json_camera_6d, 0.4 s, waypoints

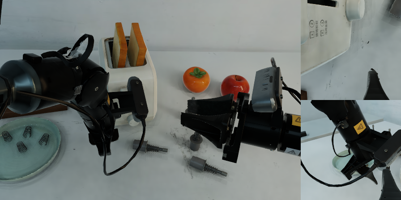R 68 21 405, -92 -18 35, 39 -54 74, 29. L -93 65 539, 1 44 90, 21 88 -43, 40. Camera 507, 2 -73 -68
{"right": {"position": [0.068, 0.021, 0.405], "rotation": [-0.055, -0.819, -0.572, 0.394, -0.544, 0.741], "gripper": 0.029}, "left": {"position": [-0.093, 0.065, 0.539], "rotation": [0.977, -0.194, 0.082, 0.211, 0.876, -0.434], "gripper": 0.040}}

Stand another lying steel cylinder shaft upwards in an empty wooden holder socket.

{"right": {"position": [0.093, 0.017, 0.398], "rotation": [-0.124, -0.783, -0.610, 0.440, -0.594, 0.673], "gripper": 0.030}, "left": {"position": [-0.016, 0.068, 0.545], "rotation": [0.975, 0.222, 0.011, -0.183, 0.827, -0.531], "gripper": 0.040}}
